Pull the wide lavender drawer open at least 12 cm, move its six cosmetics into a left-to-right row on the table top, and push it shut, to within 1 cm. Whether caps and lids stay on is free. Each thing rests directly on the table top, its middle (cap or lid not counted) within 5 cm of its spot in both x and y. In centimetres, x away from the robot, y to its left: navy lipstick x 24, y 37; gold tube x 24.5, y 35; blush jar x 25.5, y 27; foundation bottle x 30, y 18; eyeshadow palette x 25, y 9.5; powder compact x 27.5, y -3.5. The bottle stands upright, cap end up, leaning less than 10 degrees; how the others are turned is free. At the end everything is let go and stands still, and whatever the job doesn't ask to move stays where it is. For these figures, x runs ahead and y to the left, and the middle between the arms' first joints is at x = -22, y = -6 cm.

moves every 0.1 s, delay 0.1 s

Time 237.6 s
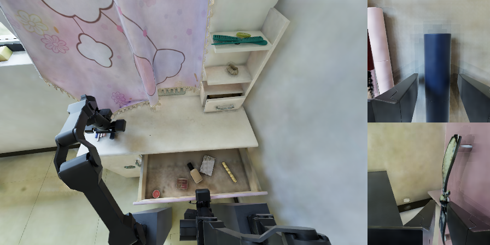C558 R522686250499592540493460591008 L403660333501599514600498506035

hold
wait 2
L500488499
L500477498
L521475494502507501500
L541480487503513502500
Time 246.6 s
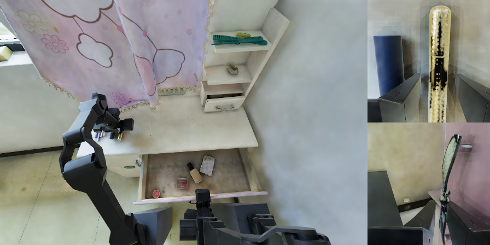C558 R522686250499592540493460591008 L414659334501599514600498507031

hold
hold
hold
L501490500
L501479499
L512479482502502501500
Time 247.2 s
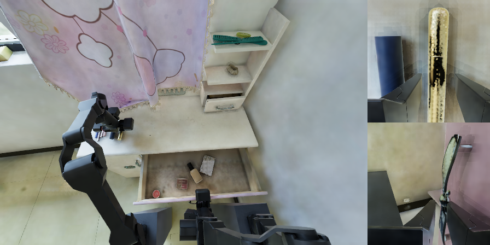C558 R522686250499592540493460591008 L414657334501599514600498507030

L525483465503503501500
L535497452502502501500
L539505449
L541510447498498500511
L541512446496495499512
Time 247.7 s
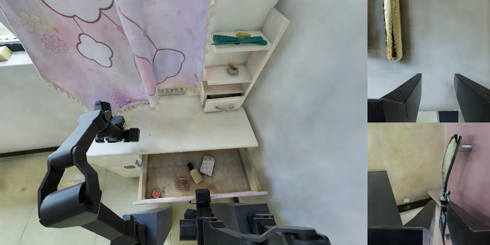C558 R522686250499592540493460591008 L430653312500599516600500505035

L542514447492492499516
L542516448488489499509
L541517449486489501513
L541519448486491502506
L540520447486496505508
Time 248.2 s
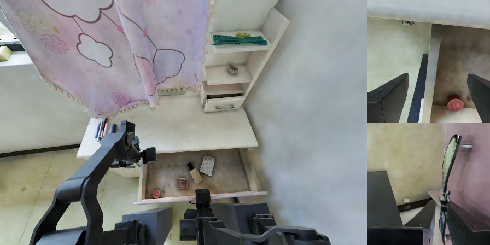C558 R522686250499592540493460591008 L449659288497600498598503519057

L539521448486500507500
L534520453488505508500
L530518459491507509500
L520513471494507507500
L514509480496506505500
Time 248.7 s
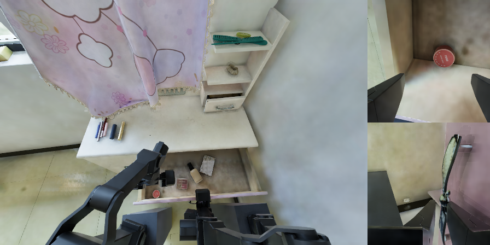C558 R522686250499592540493460591008 L466668264481596479597521511062

L506504491498503502500
L502501497
hold
hold
hold
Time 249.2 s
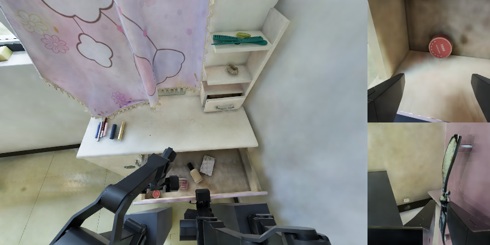C558 R522686250499592540493460591008 L468669262479595478597523508062

L499509500
L498518499
L496531498
L495539497
L495537496
L496531498
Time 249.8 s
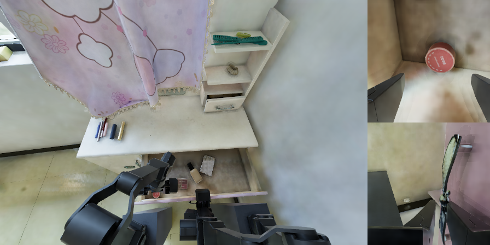C558 R522686250499592540493460591008 L466681261479595478597523507062

L497521498
L498515498
L499508498500500500490
L499504499500500500490
L499502499500500501487
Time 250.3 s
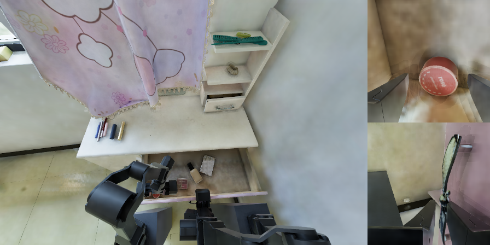C558 R522686250499592540493460591008 L465689260479595478597523508051

L500502499500500500493
L500501499500500500460
L500500499500501500462
L500499500500500500468
L500500499499500500469
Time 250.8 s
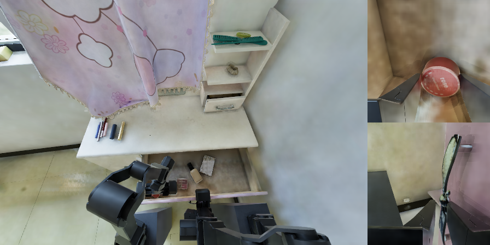C558 R522686250499592540493460591008 L465690260478595478597524507032

L500500499500500500469
L500500501500500500469
hold
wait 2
L501489502
L502479501
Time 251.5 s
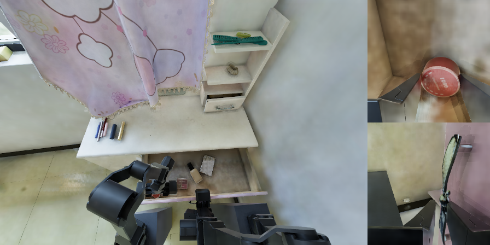C558 R522686250499592540493460591008 L465689260479595478597523507032

L497463512501498499490
L492453521502496498490
L484449533503495497490
L480450538503496497490
L476454545503503497490
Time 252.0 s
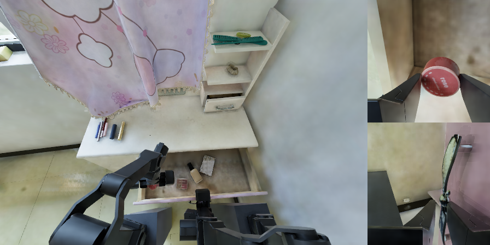C558 R522686250499592540493460591008 L462670270483596479597520513032

L475458548503509497490
L473467551503520497490
L471473554503528497490
L470480558502537498490
L470485559501542500490
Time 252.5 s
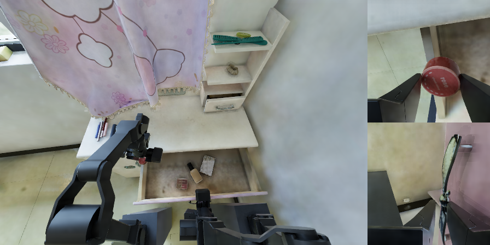C558 R522686250499592540493460591008 L449653296486598489598512484032

L469490559500544502490
L469493560499544503490
L469496557498540503490
L468500554497536503490
L473503543496527503490
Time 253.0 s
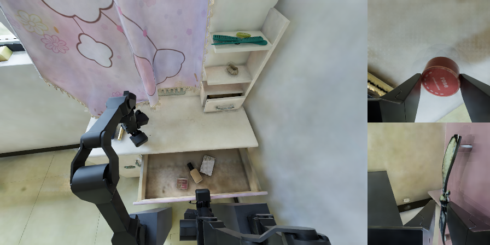C558 R522686250499592540493460591008 L432651328482598500558511419032

L477504534496520503490
L486508520497511502490
L492512511498506501490
L497514504
L499514502
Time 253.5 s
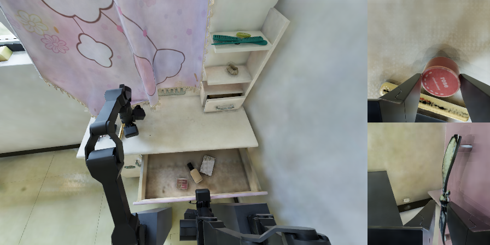C558 R522686250499592540493460591008 L426656338481598500541508409032

L500508499500500500522
L501504497500500500522
L501504497499500500521
L500502499
hold
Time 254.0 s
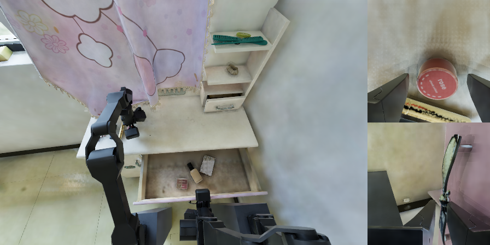C558 R522686250499592540493460591008 L426658337480598500541508409053

hold
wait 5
L501488500
L502476499
L518479483502494497500
L535488465504488495500
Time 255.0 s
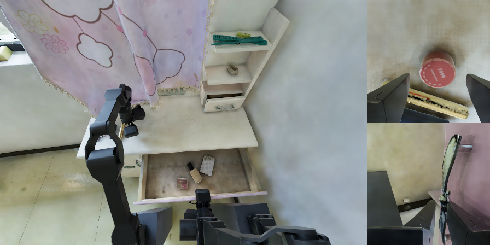C558 R522686250499592540493460591008 L428651335480598501542509410052

L548502455504479493505
L551508452503474492505
L554509451501466490509
L555508451499460489506
L555506453495456490511
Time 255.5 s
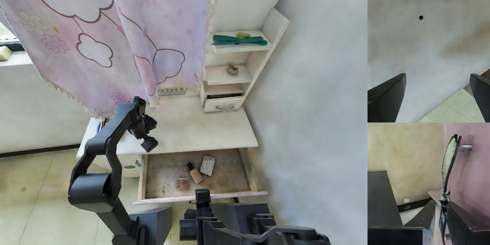C558 R522686250499592540493460591008 L451653314491600498577505437062

L555507453492455491507
L555512453490462495508
L554518453489470498500
L552524455490484500500
L550528457491493501500
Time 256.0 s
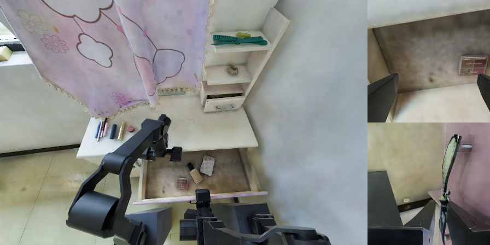C558 R522686250499592540493460591008 L480659288503598480600497499073

L545529461493501502500
L541528465493503503500
L528520476496503503500
L520514484497502502500
L508507492
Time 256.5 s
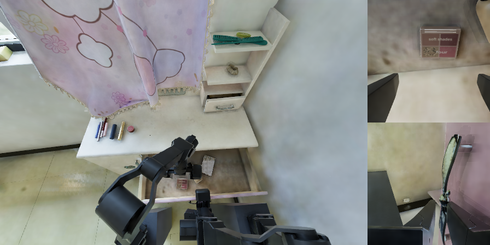C558 R522686250499592540493460591008 L497670274498596472600501495073

L503503496
hold
hold
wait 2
L500509499
L500518499
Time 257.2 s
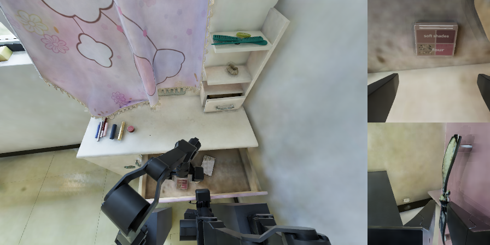C558 R522686250499592540493460591008 L498672272497596471600502495073

L500531497
L500539497
L500537495
L500531496
L500521497
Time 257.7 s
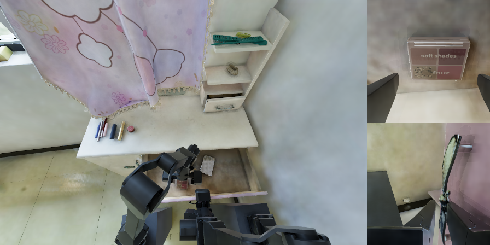C558 R522686250499592540493460591008 L498687271497596472600501494073

L500516498
L500507499
L499503499
L500500500500500500460
L500499499500500500460
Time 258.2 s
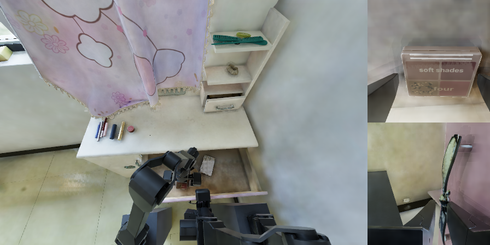C558 R522686250499592540493460591008 L498692270497596471600501494066

L500499500500500500460
L500499500500500500460
L501499501500500499460
L500500501501500500460
hold
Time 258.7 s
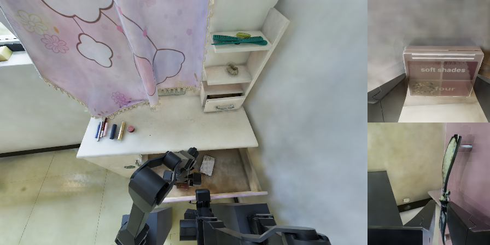C558 R522686250499592540493460591008 L498692270497596471600501494055

hold
L500489501
L500478503
L495460511504490498490
L490448518507481496490
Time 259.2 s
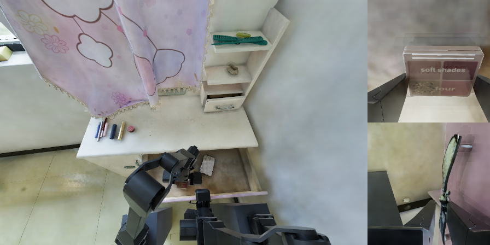C558 R522686250499592540493460591008 L498686271498596472600501496055

L484443528511468494490
L480445534512461493490
L479452544511455493490
L479458550509453493490
L481468559506453492490
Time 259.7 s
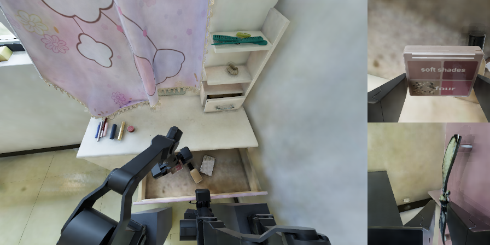C558 R522686250499592540493460591008 L490661288517598495583489554055

L481476564503453491490
L482485565499455491490
L481489566496457491490
L479495564492460493490
L477498561489463494490
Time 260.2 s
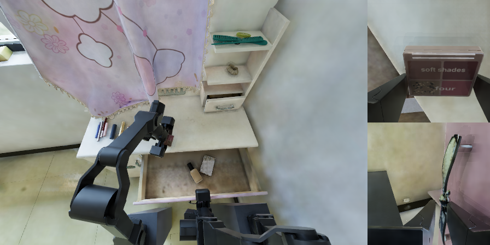C558 R522686250499592540493460591008 L481652320525596512518483597055

L478503548487471495490
L481505539487478496490
L488509524491487498490
L494512513495492499490
L499516505498497500490
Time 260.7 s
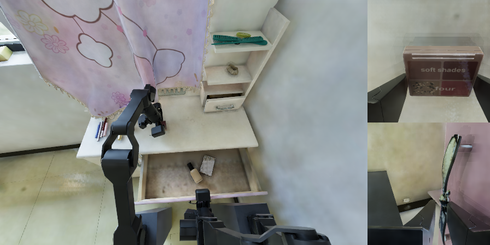C558 R522686250499592540493460591008 L472656340526597504477503597055

L500515502
L500509502500500500521
L500504502500500500521
L500500502500500500520
L500501500
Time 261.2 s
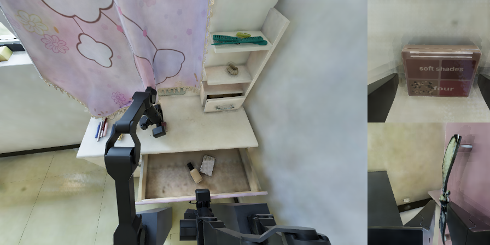C558 R522686250499592540493460591008 L472659341526597503476503597077

hold
hold
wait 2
R499499502500500500515 L500491499500503501500
R498498503500500501515 L499480499501505501500
R499491498500500501509 L500481497505521503500
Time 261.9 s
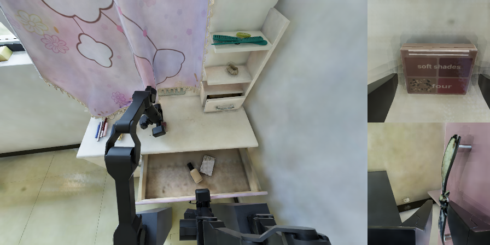C558 R522686250498592539493461592025 L472656341525597503479503598075

R500483494 L501488494507537506500
R503478478500493500500 L503495494509547508500
R505477464500486500500 L503498494509549508500
R506486457500480500500 L504500493508550507500
R507495458501479500500 L505500494508550507500
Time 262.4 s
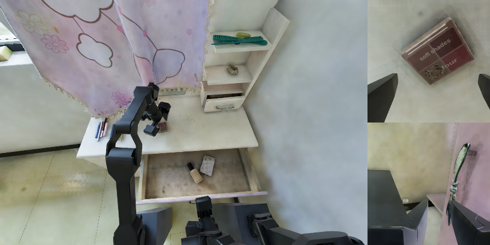C558 R522677240493592539480461590021 L473653339519598500544491589075

R505500469500484500500 L507500493507549507500
R503500479500489500500 L509499491507550507500
R503500492500495500500 L513499489506550506500
R501500497 L515498489506550506500
L519497488506550506500
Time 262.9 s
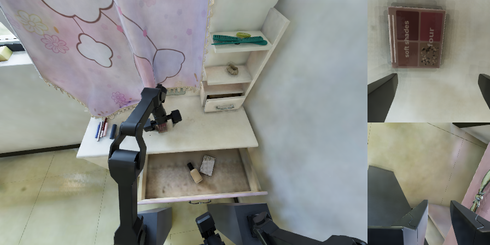C558 R524677228485592536462460584021 L478652333511599498599490514075

L521496486505550506500
L524495485505550506500
L526494485505550506500
L528493484505550506506
L529493483505550506506
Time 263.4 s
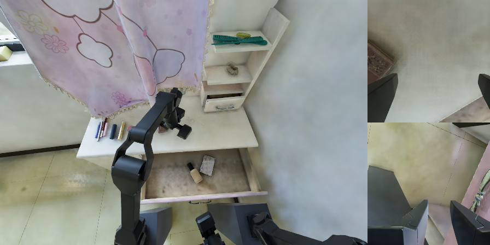C558 R524677228484592536462460584021 L488650327504600501579497439076

L531494482505550506505
L531494483505550506500
L530494483504550507500
L530495482504549507500
L530498482505549507500
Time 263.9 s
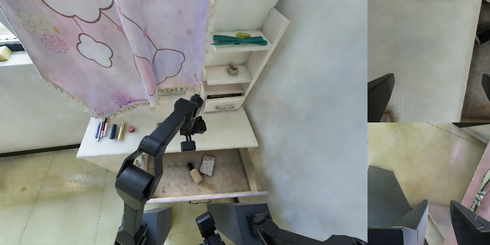C558 R524677229484592536462460584021 L505647318499600507494507400082

L530501481505550507500
L530507480506550508500
L529510480507550508500
L528518478507549508500
L527522478508549508500
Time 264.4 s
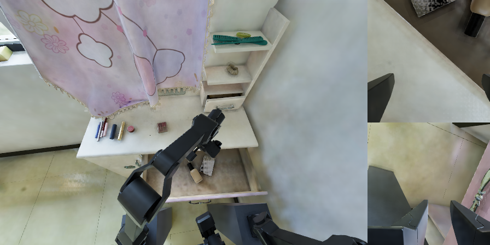C558 R524677229485592536462460584021 L518650309499599516425510435082

L526532476509549508500
L525538475510549508500
L523538477510544508500
L521535479510539507500
L514526485507527505500
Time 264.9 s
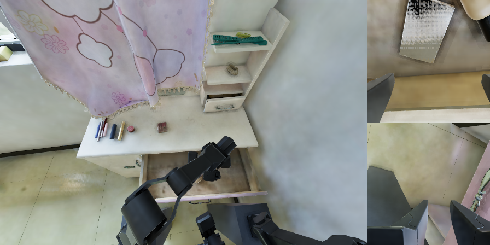C558 R524677229485592536462460584021 L530666297507596528401503513082

L509518490505519504500
L504507496502508502500
L501503499
hold
hold
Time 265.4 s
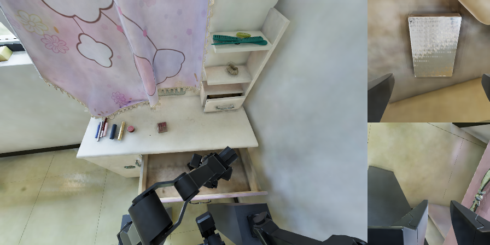C558 R524677229485592536462460584021 L533672293510595531406498535082

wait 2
L502508502
L503517504
L504529506
L505538508
L504536508
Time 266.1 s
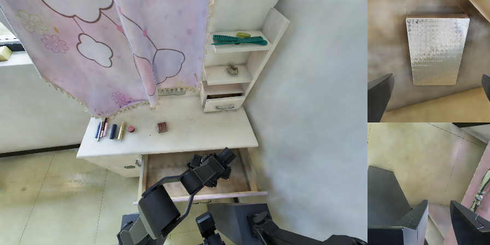C558 R524677229484592536462460584021 L535683295510594531406498534082

L503529507
L502520505
L501514504
L500507502
hold
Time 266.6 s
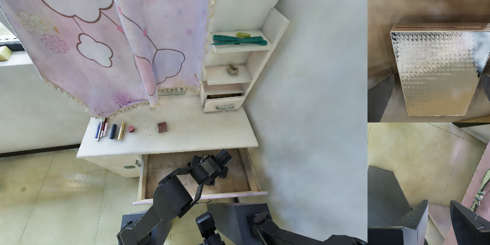C558 R524677229484592537462460584021 L535692297510594531406498534082

L500501500500500500460
L500501499500500500460
L499501499500500500460
L498500500500500500460
L498501499500500501460
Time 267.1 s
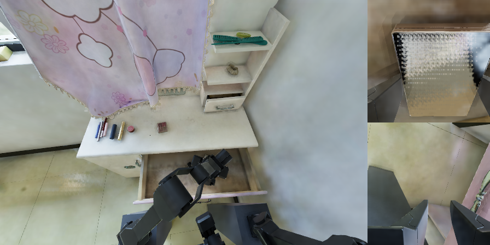C558 R524677229484592537462460584021 L536692298511594532406499535061

L499501499500500501460
hold
hold
hold
L501489498
L502477497
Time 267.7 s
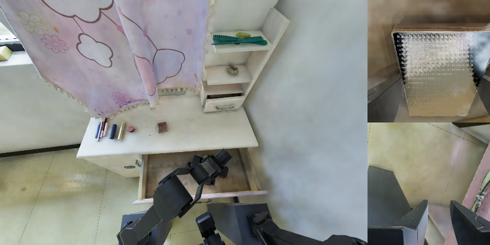C558 R524677229484592537462460584021 L536692297510594532406499535061

L505457489498502502490
L510442483497503503490
L510434477495505507490
L507433476494505509490
L491439500495497508490
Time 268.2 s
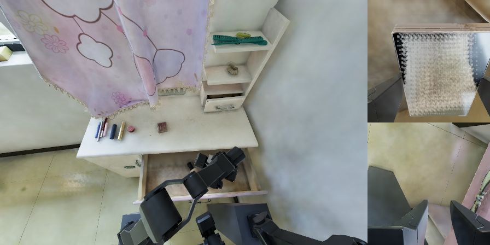C558 R524677229484592537462460584021 L538665289501597524409491540061

L477447524496489506490
L466465547498483502490
L463478555500481500490
L461487559501480500490
L462486559501481500490
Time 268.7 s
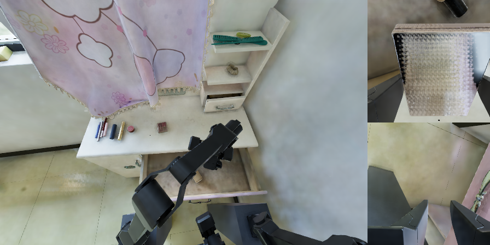C558 R524677229484592537462460584021 L523650310490598519402487515061

L462487559502482499490
L462489559502483498490
L463497559505484497490
L465505557508485496490
L473513546511488495490
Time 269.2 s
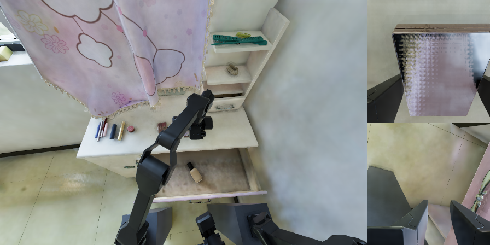C558 R524677229484592537462460584021 L505649338487597521402490486061

L480516537512491494490
L489516522509496496490
L495514514506498498490
L499512505
L501512502
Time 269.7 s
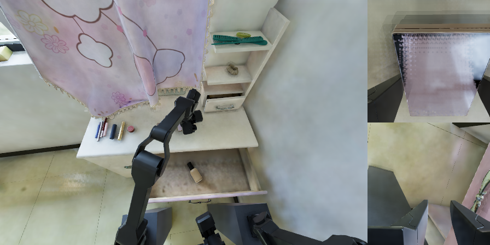C558 R524677229484592537462460584021 L498657348490595531403497476061

L500507501500500499521
L499500501501500499521
L500498501501500499520
L501499501
hold
